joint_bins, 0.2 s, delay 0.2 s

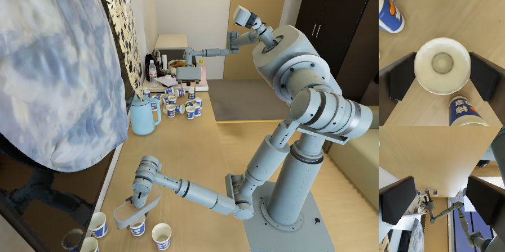R joints 1 28 42 -92 117 79 101, 444 -315 242, -9 73 -67, -99 -13 -1, 72. L joints -151 -90 84 -105 -13 104 41, 532 442 75, 28 -21 -94, -63 -77 -1, 68. Camera 265 859 813, 12 -82 -57, -99 -14 0

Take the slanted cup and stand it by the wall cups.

128 128 128 128 128 128 128 208 128 128 128 128 128 128 128 240
